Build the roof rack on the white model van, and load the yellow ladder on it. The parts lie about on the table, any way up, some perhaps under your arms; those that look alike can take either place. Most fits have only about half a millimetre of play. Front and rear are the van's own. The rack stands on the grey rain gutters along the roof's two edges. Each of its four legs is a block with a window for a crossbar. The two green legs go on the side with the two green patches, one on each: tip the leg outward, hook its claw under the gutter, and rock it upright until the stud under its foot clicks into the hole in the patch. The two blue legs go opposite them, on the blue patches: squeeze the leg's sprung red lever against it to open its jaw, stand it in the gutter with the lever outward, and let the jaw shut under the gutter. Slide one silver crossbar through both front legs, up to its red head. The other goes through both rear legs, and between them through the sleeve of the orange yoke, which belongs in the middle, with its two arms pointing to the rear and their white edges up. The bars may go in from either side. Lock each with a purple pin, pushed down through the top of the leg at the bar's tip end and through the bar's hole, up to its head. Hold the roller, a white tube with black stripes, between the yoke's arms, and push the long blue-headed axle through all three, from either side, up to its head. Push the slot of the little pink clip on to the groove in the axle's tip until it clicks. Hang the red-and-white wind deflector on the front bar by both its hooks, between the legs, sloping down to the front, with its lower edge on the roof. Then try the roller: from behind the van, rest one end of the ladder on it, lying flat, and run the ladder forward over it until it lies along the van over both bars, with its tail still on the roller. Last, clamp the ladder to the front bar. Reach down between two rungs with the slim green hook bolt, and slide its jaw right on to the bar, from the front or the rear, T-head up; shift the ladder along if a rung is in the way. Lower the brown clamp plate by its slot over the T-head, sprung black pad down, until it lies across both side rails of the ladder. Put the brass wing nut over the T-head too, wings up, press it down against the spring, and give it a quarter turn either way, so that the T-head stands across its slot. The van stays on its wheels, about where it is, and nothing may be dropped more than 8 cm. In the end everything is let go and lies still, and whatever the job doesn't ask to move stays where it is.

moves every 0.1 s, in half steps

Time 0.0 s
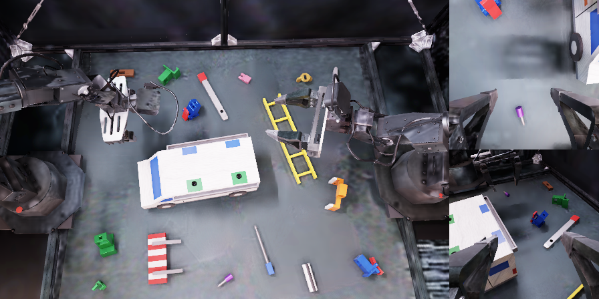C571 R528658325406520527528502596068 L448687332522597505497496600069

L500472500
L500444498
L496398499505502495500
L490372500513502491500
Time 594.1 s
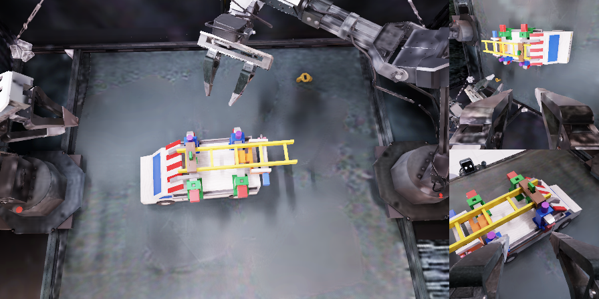C571 R501649330464550421411505545043 L445612298557582505582442506028

R558540539511522480500
R560542542511524480500
R566544543511526480500
R558540539511524482500
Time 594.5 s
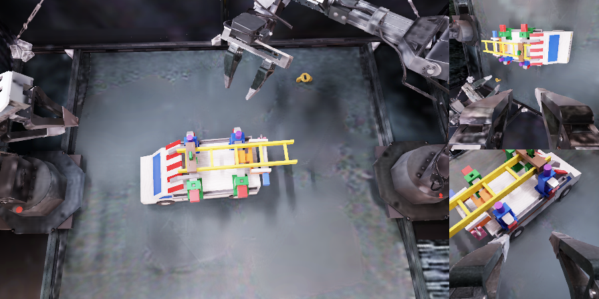C571 R511654337458560432419508558043 L445612298557582505582442506028

R562542542511524480500
R564548542510526478500
R560546540509524480500
R562546540509526480500
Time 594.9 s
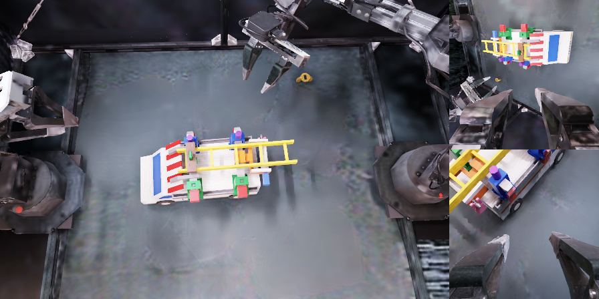C571 R521659344455569444429510569043 L445612298557582505582442506028

R566548541510526478500
R563544538509524480500
R565548539509526480500
R566548541509528480500
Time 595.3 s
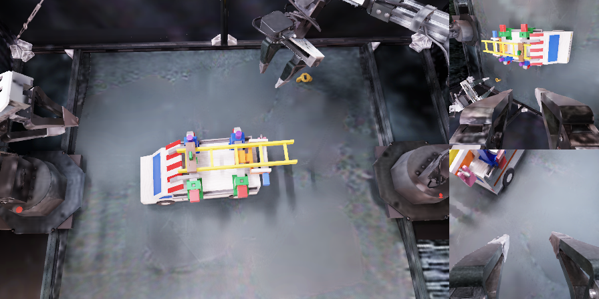C571 R530664351455578457441510580043 L445612298557582505582442506028

R563548536507524481500
R565548539509524480500
R569550540510526478500
R563548536507524479500
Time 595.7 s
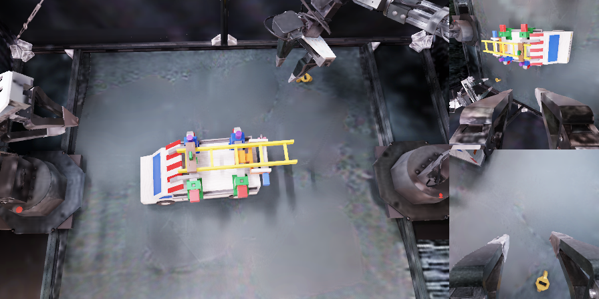C571 R540669359457585470454509589043 L446612298557582505582442506028

R565548537507526479500
R569550540509526480500
R564548534509524482500
R567550537507526479500
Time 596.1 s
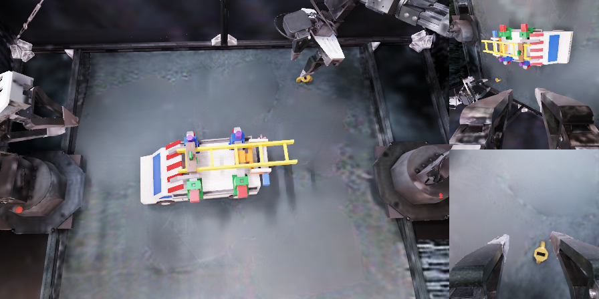C571 R550674366462591483469505595043 L446612298557582505582442506028

R568550535507526479500
R566550535507524479500
R545538519503514486500
R533544510500510490500
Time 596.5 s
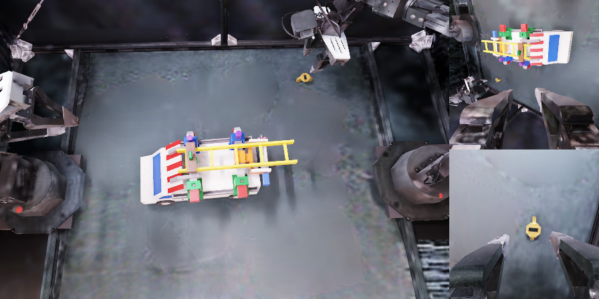C571 R558678371467594492480501598043 L446612298557582505582442506028

R525550506500508490500
R525554506499510489500
R526554504498508491500
R524552502496506491500
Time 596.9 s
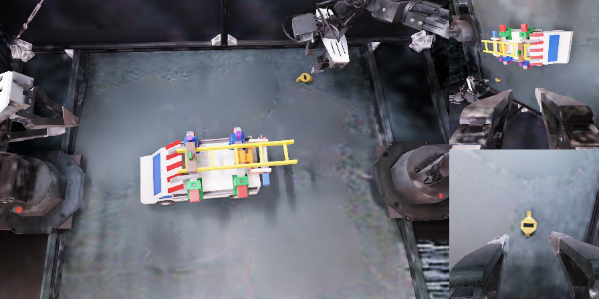C571 R560681374469595497484498599043 L446612298557582505582442506028

R523548499494506490500
R521546499494506492500
R521546497494506492500
R523546499494506492500
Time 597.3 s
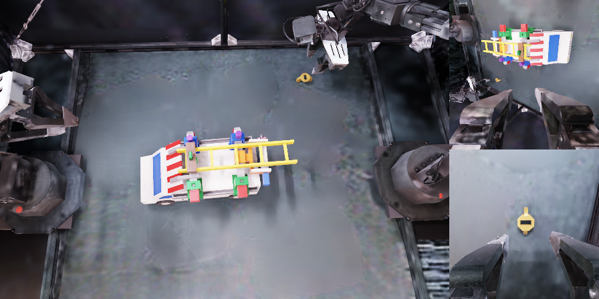C571 R561685375470595499487497599043 L446612298557582505582442506028

R521544497494506492500
R518538494494504492500
R516536494494504492500
R513532491493502494500
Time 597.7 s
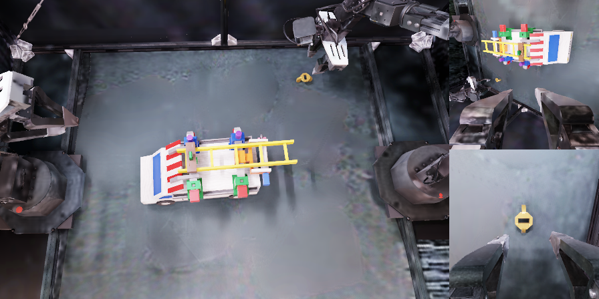C571 R562686376471596500488496599043 L446612298557582505582442506028

R513530491493502494500
R513530489493500494500
R513530489493500494500
R510524492493502494500
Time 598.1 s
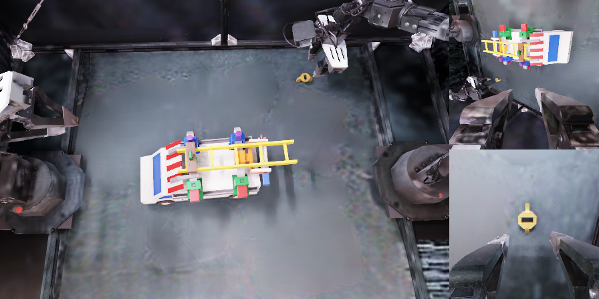C571 R563688375472596498488498599043 L446612298557582505582442506028

R505514497
R505508497
hold
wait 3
R496518501
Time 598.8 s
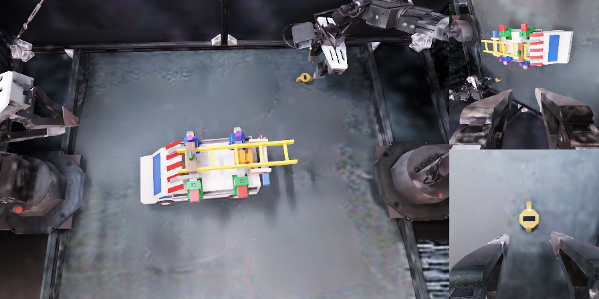C571 R564690375474597497489500599043 L446612298557582505582442506028

R492532500500504500500
R489536501
R488528499501504502500
R488522497
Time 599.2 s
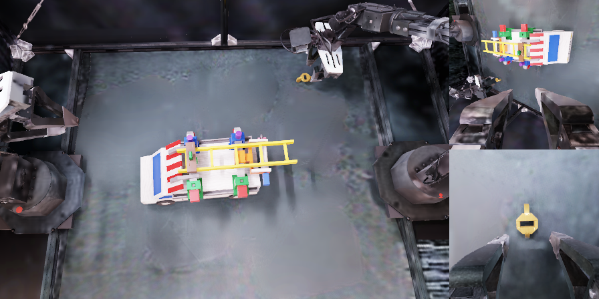C571 R564696375474597498492500600043 L446612298557582505582442506028

R486520497
R487518495
R487516495
R489514495
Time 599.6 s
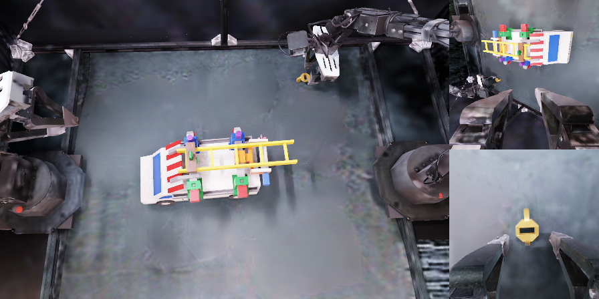C571 R563699375474596498493500600043 L446612298557582505582442506028

R489514495
R489512495
R489506495
R493500496
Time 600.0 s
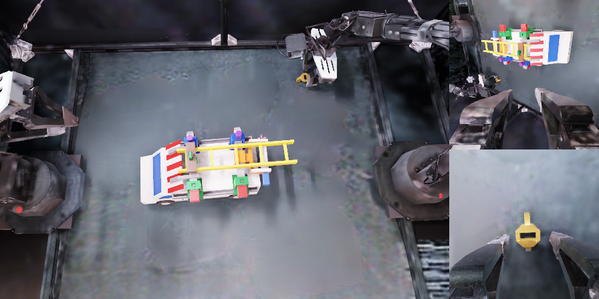C571 R562701375474596498494500600043 L446612298557582505582442506028

R493498496
R493500496
R495498497
R496498499
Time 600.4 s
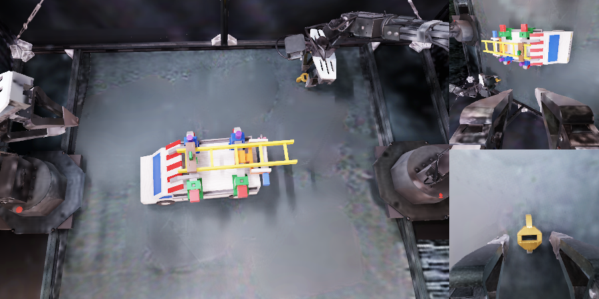C571 R561701375473596498493500600043 L446612298557582505582442506028

hold
hold
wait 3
R498498501500500500460
R500500500500500500460
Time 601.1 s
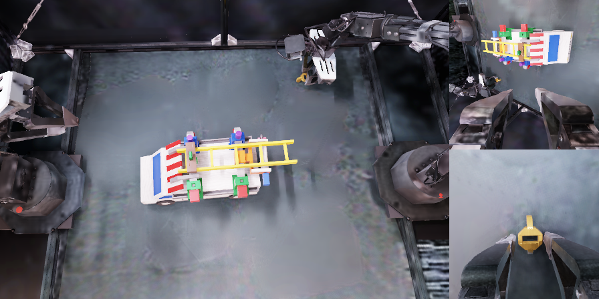C571 R561701375473596498492500600027 L446612298557582505582442506028

R500498502500500500471
R500498502500500500476
R500500502500500500476
R500498502500500500476
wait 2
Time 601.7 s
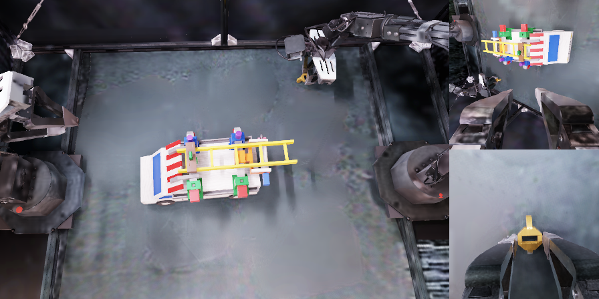C571 R561701374474596498492500600025 L446612298557582505582442506028

hold
hold
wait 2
R500472500 L508480500497496495532
R499444498498500500490 L515458499494492490532
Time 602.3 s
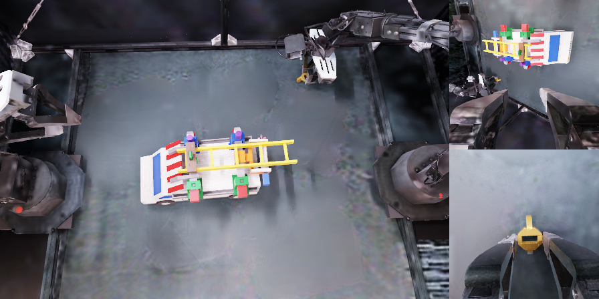C571 R561699374474597497492501600025 L446610298558581505581442507049

R492424484485504501490 L529464501490482483519
R484416471475506502490 L539482501489476479500
R486438474479506501490 L533492500492482482500
R485444469473508502490 L537506499490480481500
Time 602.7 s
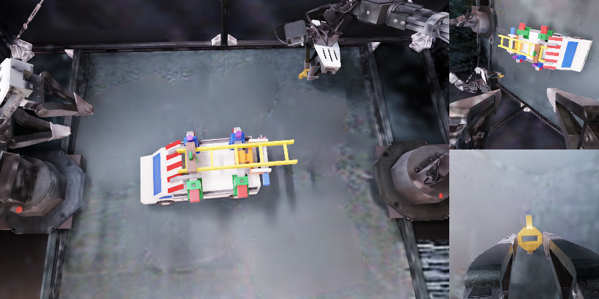C571 R560688370475596485494514599025 L452607298566575507572434521059

R479444460467510502490 L545514501487474476500
R477442451459510500490 L551516500486472474500
R476448449457510500490 L549512500486472472500
R476448447454510501490 L551512502486470472500
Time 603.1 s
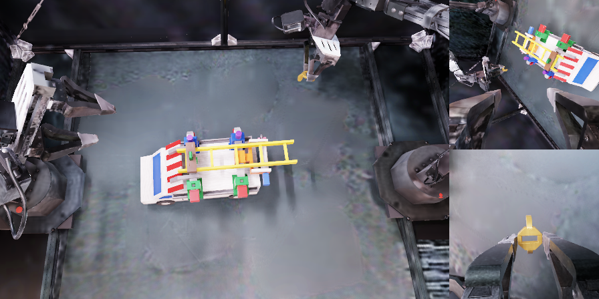C571 R556679362473589464500537593025 L460610298575565514556428541059

R476448447454510501490 L551512502489470470500
R476446447454508501490 L553514503488470472500
R474446448454508501490 L551514502490472473500
R476446449454510501490 L551510502489472470500
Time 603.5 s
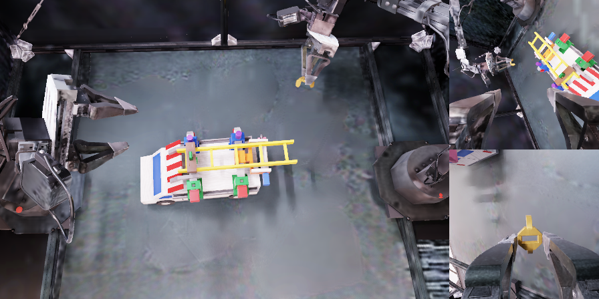C571 R552671353471577443506561579025 L469613298581554524533425557059

R474444446454510501490 L551512502489472470500
R474444446454508501490 L551510502491472471500
R474444446454508501490 L549510504490470473500
R474444446454508501490 L549508502490472473500
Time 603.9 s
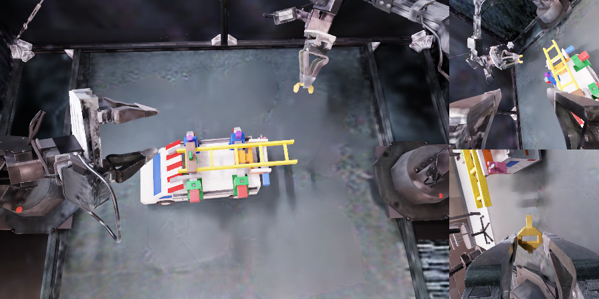C571 R549663346468561428511578562025 L477615298583544534511427568059

R474444446454508503490 L551508502490472473500
R474444446454508503490 L549506504491470471500
R477444445452508501490 L549506504491470471500
R477446441452508501490 L547504503491470471500
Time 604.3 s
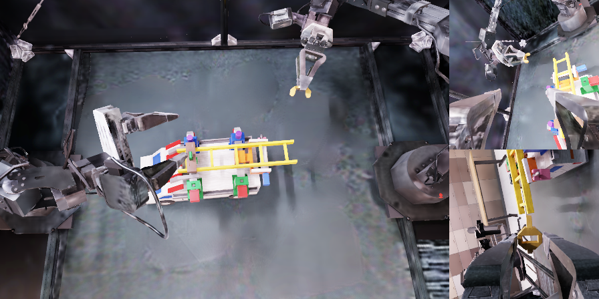C571 R544652336463538415514592535025 L487620298581533548483435574059

R477446441452508501490 L547500503491470471500
R479446443452508501490 L549492504489470469500
R479444443452508503490 L549490504489470469500
R481440444452508503490 L549488502490470467500
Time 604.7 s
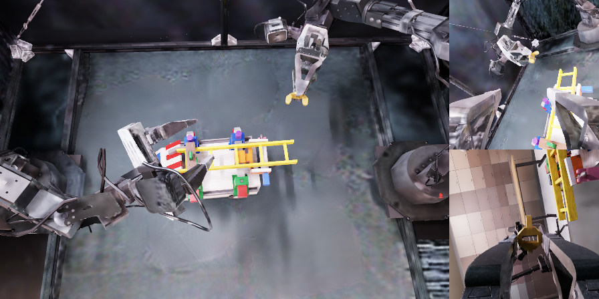C571 R539644328458513410516598507025 L496623298575525561459446573059

R481438444454510503490 L547488503487468468500
R476440437458508502490 L543486502489470469500
R474442432462508503490 L540486504489472470500
R479456441470506503490 L530482503492478475500
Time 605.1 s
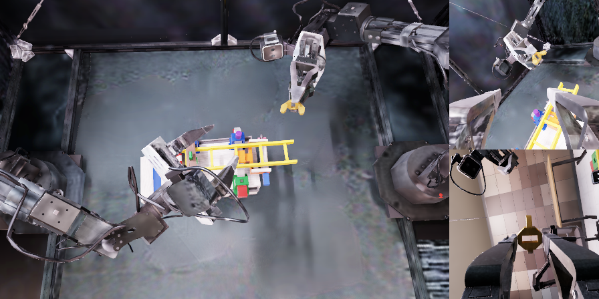C571 R534636318454492411516597483025 L504626298567520572439459568059

R490472465483504502490 L532482504492478473500
R499486485493502502490 L537482507489472469500
R503490495 L544484507487468468500
R505492497 L543486509485466468500
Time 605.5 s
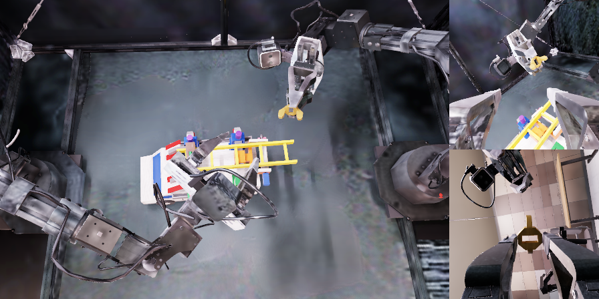C571 R533634315454488412515597479025 L511628297557516580424474559059

R505494497 L542486512486466466500
R505492497 L542486514486466466500
R503494495 L542486514486466466500
R503496497 L540484512484466465500
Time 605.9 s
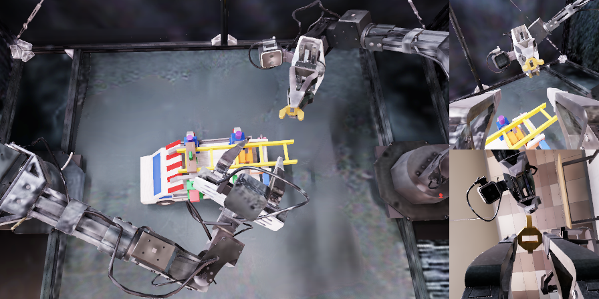C571 R534633315453488413515597478025 L520631297543515589411493545059

L540482512484466465500
L538480513485466468500
L523476514490476475500
L513472524493484480500
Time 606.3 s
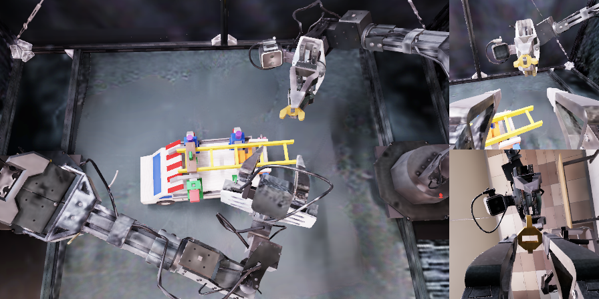C571 R534633315453487413515596478025 L527634297531517593405508530059

L507470531496488483500
L506470532498488485500
L504468532497490487500
L501466529497492487500
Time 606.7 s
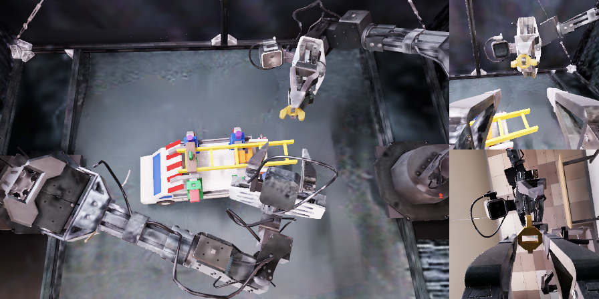C571 R534633315453487413515596478025 L530636300527518594404512525059

L500466525497494489500
L499466522499494489500
L499466522499494489500
L499464520499494487500
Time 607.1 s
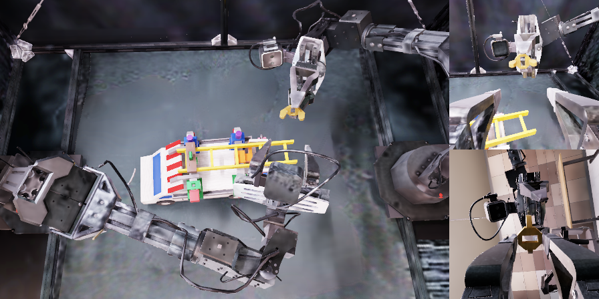C571 R534633315453487413515597478025 L531637301526519595404514524059

L497464522499494489500
L496462517499494489500
L492460515500496490500
L491462512500496492500
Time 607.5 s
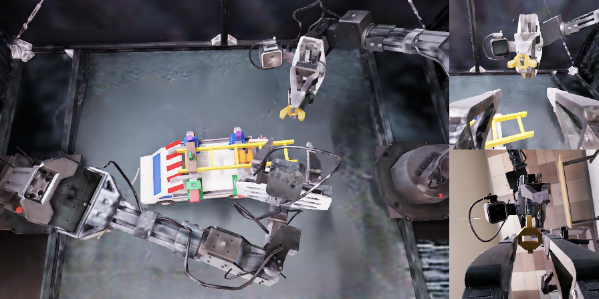C571 R534633315453487413514597478025 L532637302525519595404516522059

L491460512500496492500
L491460512500496492500
L491464512501498494500
L492470506
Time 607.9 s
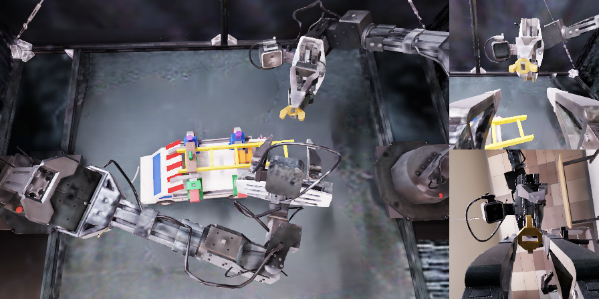C571 R534633315453487413514597478025 L532635303524519595404518521059

L494476507
L497484503
L498492501
hold
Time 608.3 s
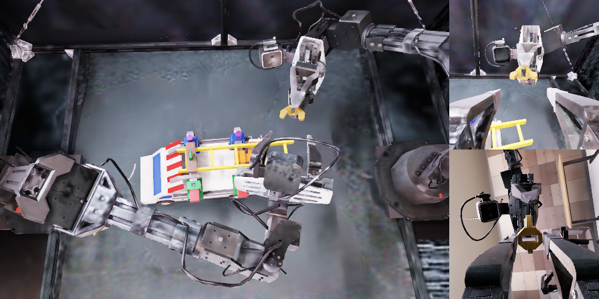C571 R534633315453487413514597478025 L531632304524518595404519521059

hold
hold
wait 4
L504508517
L507510529502500500500
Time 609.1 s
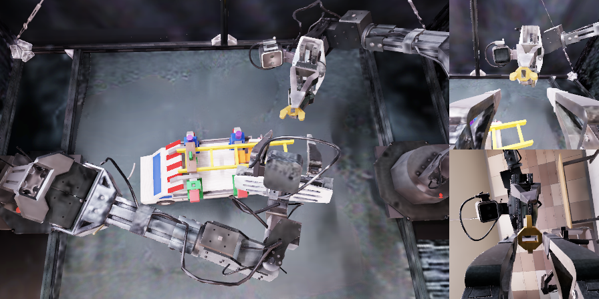C571 R534633315453487413514597478025 L531632304524518595404519521059

L507510539502498499500
L504508532
L504506524
L506504518
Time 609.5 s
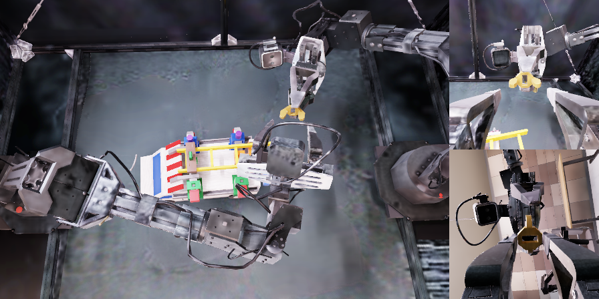C571 R534633315453487413514597478025 L532634310523517596404518520059

L504504517
L504504516
L503502513
L503502511
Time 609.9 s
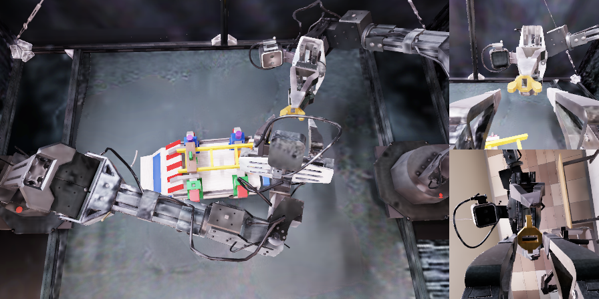C571 R534633315453487413514597478025 L533634313524517596404518520059

L503502511
L503502511
L500504508
L500502502
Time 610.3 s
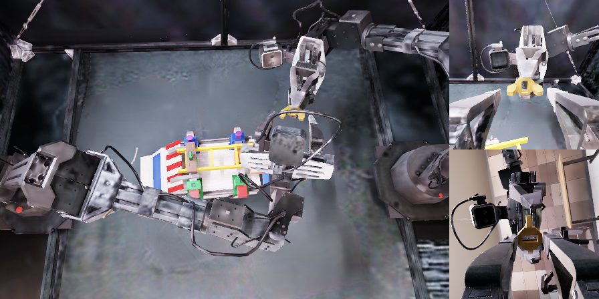C571 R534633315453487413514597478025 L534635315524517596404518520059

hold
hold
hold
L500500500500500500460
L500500500502500500460
